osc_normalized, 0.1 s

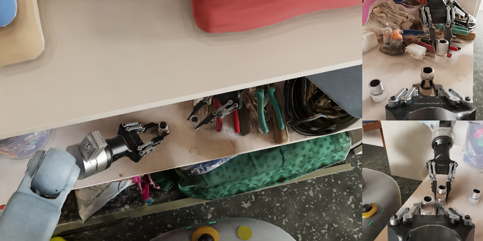R 396 -34 63, -36 79 -50, 91 42 0, 26. L 405 40 17, 28 -79 -55, -94 -33 1, 27. Camera 136 55 1003, 28 -6 -96, -22 -98 0

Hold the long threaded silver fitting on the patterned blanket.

[0.006, 0.066, 0.069, -0.010, 0.005, 0.062, 1.00, 0.000, 0.000, 0.000, 0.000, 0.000, 0.000, 1.00]
